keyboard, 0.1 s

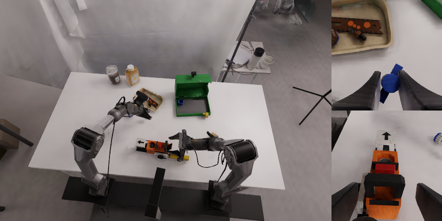R 30 949 352, -88 44 14, 15 -3 99, 69. L -114 948 559, 36 84 42, 78 -2 -63, 19. Camera 1059, 0 86 51, 100 -1 0

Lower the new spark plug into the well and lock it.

R> d3 r2 L> x19
